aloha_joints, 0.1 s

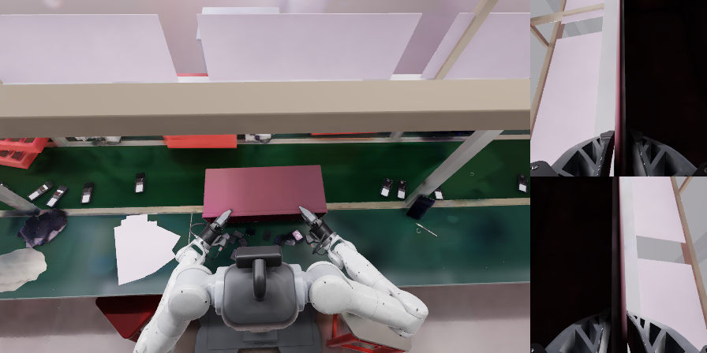R joints -138 -25 93 -118 -55 -4 -42, 352 -193 238, 75 64 17, -22 0 98, 10. L joints 127 -57 -92 -122 77 -22 24, 349 122 236, 75 -64 16, 21 0 -98, 10. Camera -135 2 1347, 51 -3 -86, -3 -100 1
[2.216, -1.002, -1.602, -2.126, 1.337, -0.392, 0.411, 0.12, -2.401, -0.434, 1.622, -2.062, -0.967, -0.076, -0.741, 0.13]

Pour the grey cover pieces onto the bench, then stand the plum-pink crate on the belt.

[2.178, -0.987, -1.621, -2.149, 1.252, -0.411, 0.300, 0.00, -2.405, -0.399, 1.666, -2.091, -0.891, -0.101, -0.664, 0.00]
